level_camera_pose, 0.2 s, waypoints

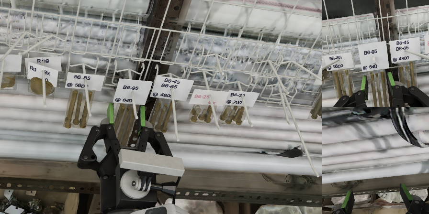R 643 775 712, -12 57 81, 99 2 14, 88. L 108 628 614, -11 -20 97, 99 0 11, 41. Camera 1454, 18 69 70, 97 -25 0
R661694428488557581599502514088 L527657404489480597599500511041

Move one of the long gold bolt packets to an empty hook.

L527657403490479597599500511001
